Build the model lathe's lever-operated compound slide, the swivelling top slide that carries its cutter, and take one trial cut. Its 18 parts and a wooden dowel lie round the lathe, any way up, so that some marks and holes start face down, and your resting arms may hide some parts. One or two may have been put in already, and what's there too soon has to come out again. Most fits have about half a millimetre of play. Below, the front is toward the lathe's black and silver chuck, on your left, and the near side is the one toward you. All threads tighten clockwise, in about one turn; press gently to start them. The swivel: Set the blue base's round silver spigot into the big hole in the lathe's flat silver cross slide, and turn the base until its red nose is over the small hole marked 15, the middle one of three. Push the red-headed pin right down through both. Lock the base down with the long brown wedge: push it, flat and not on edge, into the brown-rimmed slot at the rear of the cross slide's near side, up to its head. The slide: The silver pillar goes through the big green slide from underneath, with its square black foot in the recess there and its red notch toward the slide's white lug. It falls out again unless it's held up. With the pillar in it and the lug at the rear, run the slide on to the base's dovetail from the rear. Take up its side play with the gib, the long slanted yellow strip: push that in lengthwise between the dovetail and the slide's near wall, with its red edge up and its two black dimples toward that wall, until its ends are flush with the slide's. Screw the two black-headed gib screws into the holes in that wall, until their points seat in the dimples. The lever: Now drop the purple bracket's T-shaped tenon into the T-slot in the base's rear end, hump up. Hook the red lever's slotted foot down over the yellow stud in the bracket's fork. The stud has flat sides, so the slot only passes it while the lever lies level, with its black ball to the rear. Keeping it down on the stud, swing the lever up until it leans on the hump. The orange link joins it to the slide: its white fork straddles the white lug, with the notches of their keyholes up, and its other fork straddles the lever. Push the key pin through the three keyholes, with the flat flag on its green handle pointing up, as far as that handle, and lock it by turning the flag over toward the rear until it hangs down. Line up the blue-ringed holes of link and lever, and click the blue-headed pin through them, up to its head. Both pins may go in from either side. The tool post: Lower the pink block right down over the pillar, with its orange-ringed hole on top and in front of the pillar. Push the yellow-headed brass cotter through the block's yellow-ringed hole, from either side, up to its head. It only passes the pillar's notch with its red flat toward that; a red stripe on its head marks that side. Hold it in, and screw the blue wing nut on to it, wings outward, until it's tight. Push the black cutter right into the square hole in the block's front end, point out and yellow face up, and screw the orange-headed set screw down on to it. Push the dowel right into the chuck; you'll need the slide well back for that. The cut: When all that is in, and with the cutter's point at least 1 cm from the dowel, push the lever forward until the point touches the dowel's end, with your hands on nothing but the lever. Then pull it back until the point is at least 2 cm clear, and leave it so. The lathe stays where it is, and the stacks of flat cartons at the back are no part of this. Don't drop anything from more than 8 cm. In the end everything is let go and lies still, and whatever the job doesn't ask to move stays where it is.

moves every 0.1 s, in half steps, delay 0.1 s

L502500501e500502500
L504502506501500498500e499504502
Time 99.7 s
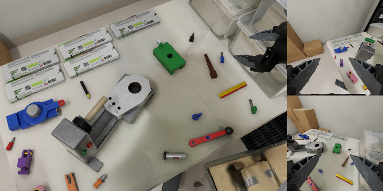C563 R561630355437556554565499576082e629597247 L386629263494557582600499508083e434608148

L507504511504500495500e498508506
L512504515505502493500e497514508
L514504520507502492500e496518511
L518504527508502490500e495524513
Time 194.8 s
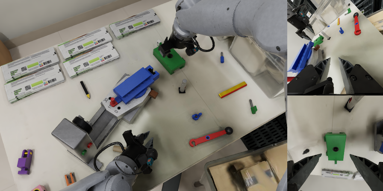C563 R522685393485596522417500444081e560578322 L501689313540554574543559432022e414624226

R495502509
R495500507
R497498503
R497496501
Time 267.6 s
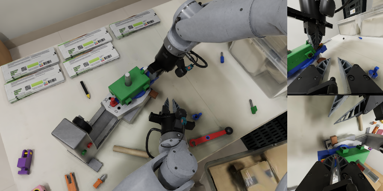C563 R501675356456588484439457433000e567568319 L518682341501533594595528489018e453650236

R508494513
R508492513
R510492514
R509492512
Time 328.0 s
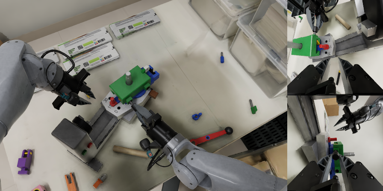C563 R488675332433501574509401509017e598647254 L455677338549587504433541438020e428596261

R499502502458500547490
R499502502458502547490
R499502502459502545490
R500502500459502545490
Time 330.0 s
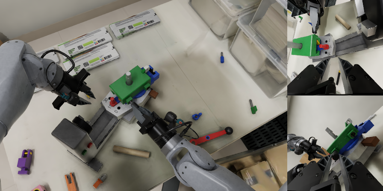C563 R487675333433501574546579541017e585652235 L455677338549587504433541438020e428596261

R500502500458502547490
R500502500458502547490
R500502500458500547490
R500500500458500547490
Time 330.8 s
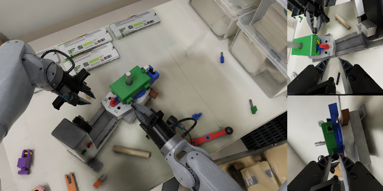C563 R487675333433501574479596481017e576652227 L455677338549587504433541438020e428596261

R500502500459502545490
R500502500458502547490e464498475
R498502499458502547490
R497500501458502547490
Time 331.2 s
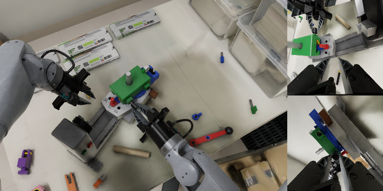C563 R487675334433500574449573454017e571652223 L455677338549587504433541438020e428596261

R498500499458500547490
R500500500476500526490
R500502500494500504490
hold
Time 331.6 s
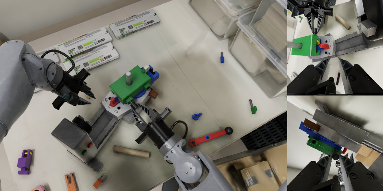C563 R487675334434501575434546441017e567652220 L455677338549587504433541438020e428596261

hold
R500502500500500500520
R502502501502500501520
R502500501531500466515
R500498500560500432500
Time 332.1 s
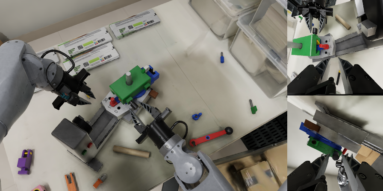C563 R487676334434501575436553444034e567652221 L455677338549587504433541438020e428596261

R497496497569498424500
R494496498568496426500
R494498498567496424500
R494496498569496423500
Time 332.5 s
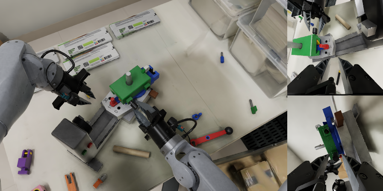C563 R488676334435501576481597482035e573652224 L455677338549587504433541438020e428596261

R494494498569496424500e527502524
R494496498569496424500e526500524
R494498498567498424500
R494500498567498424500
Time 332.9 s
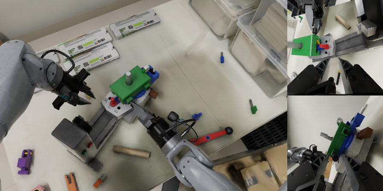C563 R488676334434501575538587533035e579652229 L455677338549587504433541438020e428596261

R495496496569496424500
R494496498569496423500
R494498498567498422500
R494496498569498424500
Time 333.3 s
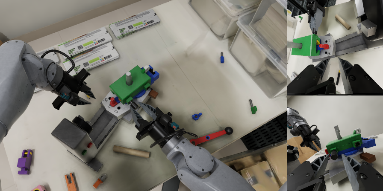C563 R488676334434501575573525564035e585652235 L455677338549587504433541438020e428596261

R494496498568498426500
R496498499567498424500
R496500499567498422500
R496498499569498423500
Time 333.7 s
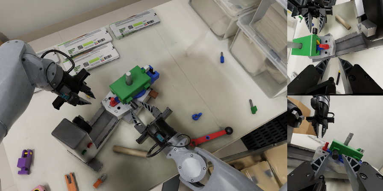C563 R488676334434501575565450557035e589651241 L455677338549587504433541438020e428596261

R496496499569498424500
R496496499569498424500
R496496499569498424500
R496498499567498422500
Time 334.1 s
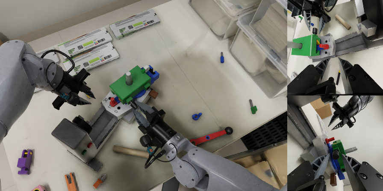C563 R488676334434500575519403517035e594649248 L455677338549587504433541438020e428596261

R496498501567498422500
R496494501569498424500
R496494501540498459496
R497496501510498491500
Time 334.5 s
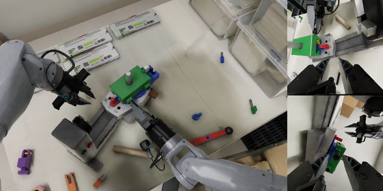C563 R487676333434501575467410472034e598647258 L455677338549587504433541438020e428596261

hold
hold
hold
hold
R498500499500500500468
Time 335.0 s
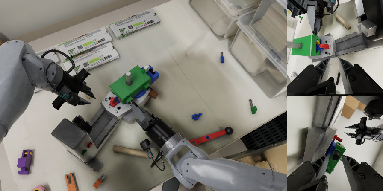C563 R487676334434500575465411470032e598646260 L455677338549587504433541438020e428596261

R500500500500500500468
R500500500500500500483
R500500500500500500483
R500500500500500500484
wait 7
R500500500479500524490
R500500500455500550490
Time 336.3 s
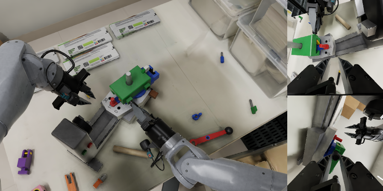C563 R487676334434500575468409472017e598646259 L455677338549587504433541438020e428596261

R500500500448500558490
R500500500448502558490
R500500500451502557490
R500500500450502559490
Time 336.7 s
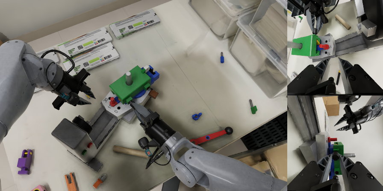C563 R487675334433501575509401509017e596648253 L455677338549587504433541438020e428596261

R500498500450502559490
R502498501449502556490
R502500501448500558490
R502500501450502559490
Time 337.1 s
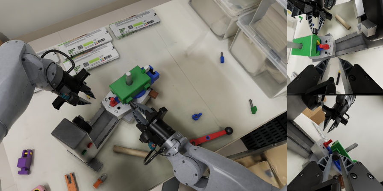C563 R486675334433501574548424544017e593650247 L455677338549587504433541438020e428596261

R502500501451502557490
R502500501451502557490
R504498501451502557490
R503500503449502556490
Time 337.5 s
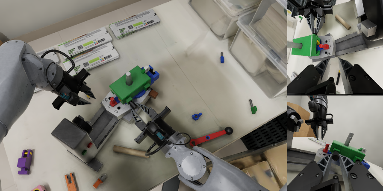C563 R486675334433500574571472564017e590651242 L455677338549587504433541438020e428596261

R503500503451502557490
R504500501451502557490
R504500501451502557490
R503500503451502557490
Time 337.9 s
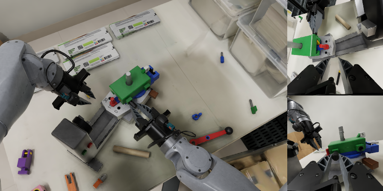C563 R486675334433500574571530564017e586652238 L455677338549587504433541438020e428596261

R503500503451502557490
R504502501449502556490
R504502501449502556490
R504502501449502556490
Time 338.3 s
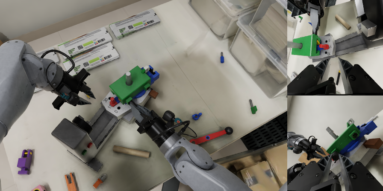C563 R486675334433500574547577543017e583653234 L455677338549587504433541438020e428596261

R504502501449502556490
R504502501448502558490
R504502501448502558490
R504502501449502556490e459500467
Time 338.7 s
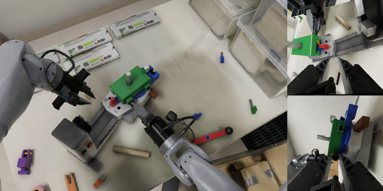C563 R486675334433500574508599507017e578653230 L455677338549587504433541438020e428596261

R502504501449502556490e455498465
R502504501448504558490
R502504501448504558490
R502504501448502558490
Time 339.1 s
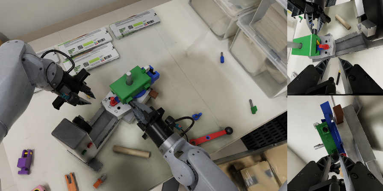C563 R486675334433500574466589470019e570653224 L455677338549587504433541438020e428596261

R504502501449502556490
R504502501449502556490
R504502501470502532490
R504504501494502506490
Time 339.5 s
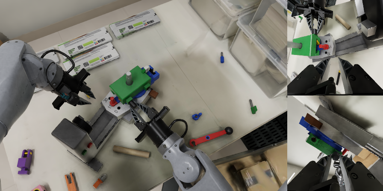C563 R486675335433500575437554444018e564652221 L455677338549587504433541438020e428596261

R502504501
R502502501
R504502501
R504502501
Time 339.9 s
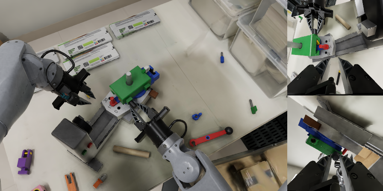C563 R486675334434500575436552443018e564652220 L455677338549587504433541438020e428596261

R502504501
R502504501
R504502501
R504502501
R504502501
R502504501
R502504501
hold
R502502501498500499514
R502500501498500499512
R502500501500500500509
hold
R518500485
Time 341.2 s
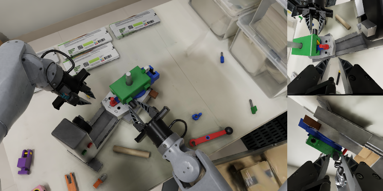C563 R486675335433500575436552443028e564652220 L455677338549587504433541438020e428596261

R534502469
R557510477497502484524
R571514491499502468524
R576510505501502462513
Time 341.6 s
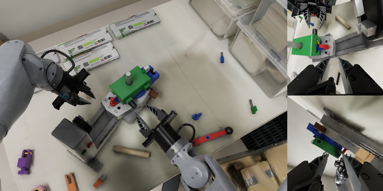C563 R493676331434505575439556443044e568649216 L455677338549587504433541438020e428596261

R574510513499500461500
R572508519499500460500
R572508523499502460500
R570508524499502461500
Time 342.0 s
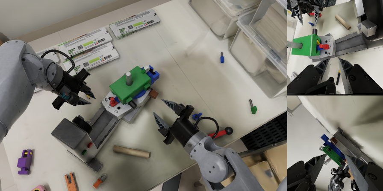C563 R508679334439524576457570443051e577646215 L455677338549587504433541438020e428596261

R570508524501500462500
R572508525501500460500
R572508523499502460500
R572506519499502460500
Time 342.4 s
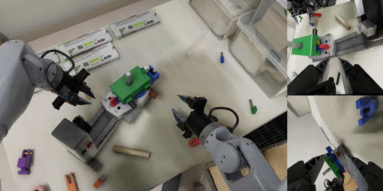C563 R523681339449541576477579443051e584645218 L455677338549587504433541438020e428596261

R573506517499500460500
R571506514499500461500
R572504512501500462500e524492510
R573504509501500460500e523490506
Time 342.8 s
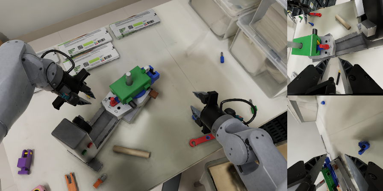C563 R538683343464554576500581442051e591644221 L455677338549587504433541438020e428596261

R574504507499502461500
R575504505499502461500
R575504503499502461500
R574506500499502461500
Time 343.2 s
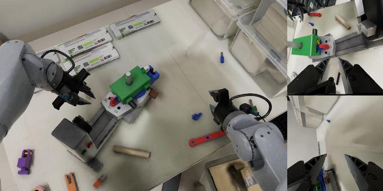C563 R553685344482562576522578441051e596641223 L455677338549587504433541438020e428596261

R575504498499500460500
R575504497497500459500
R575504497499502461500
R573502496499502461500
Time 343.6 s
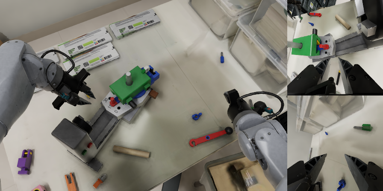C563 R568685344501566576543568440051e602637225 L455677338549587504433541438020e428596261

R575506490497502461500
R575506490497500461500
R576506488497502461500
R575506490499502461500e511486498
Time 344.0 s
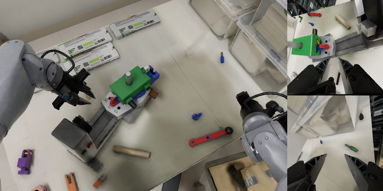C563 R584686343520563575559553439051e607633226 L455677338549587504433541438020e428596261

R574508490497502461500e510488497
R575510486497502461500
R574508490497502461500
R574510488497502461500
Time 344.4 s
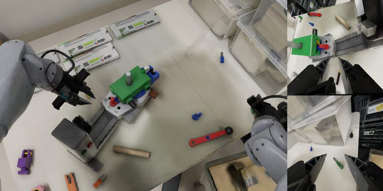C563 R599686341539555574571534438052e609631226 L455677338549587504433541438020e428596261

R573510492497502461500
R569512490495502465500
R559510495496502469500
R546508497498502476500
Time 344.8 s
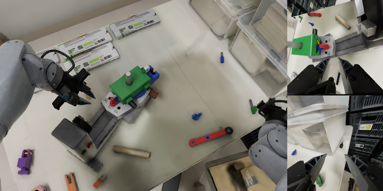C563 R614687340553544573576513437052e612629228 L455677338549587504433541438020e428596261

R535512504499500485500
R527512507500500489500
R522510510501500492500
R516508510
